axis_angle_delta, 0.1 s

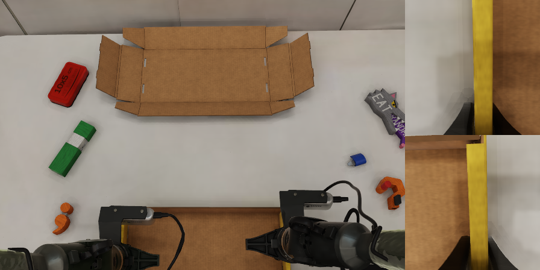R 116 -155 30, 12 -1 -99, 0 -100 1, 8. L 91 165 20, 15 3 -99, 0 -100 -3, 8. Camera -9 -11 857, 40 2 -92, 0 -100 -2

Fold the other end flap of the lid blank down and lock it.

right position: -0.2 -0.3 0.1; rotation: -0.22 -0.55 0.81 1.3; gripper: 0.0
left position: -0.1 -0.2 -0.1; rotation: -0.50 0.06 0.87 1.2; gripper: 0.0
